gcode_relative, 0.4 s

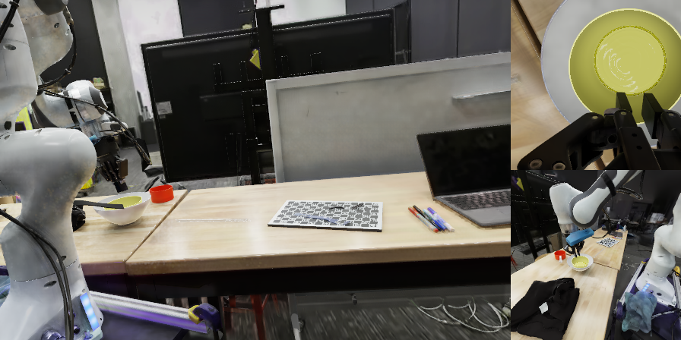R 438 218 114, 0 -23 -97, 16 96 -23, 18. Camera -376 -596 375, 90 37 -23, 36 -93 -11

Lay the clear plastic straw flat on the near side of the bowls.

G91 G1 X2.4 Y-56.8 Z1.0 A2.3 B-1.5 C-14.2 S24.4
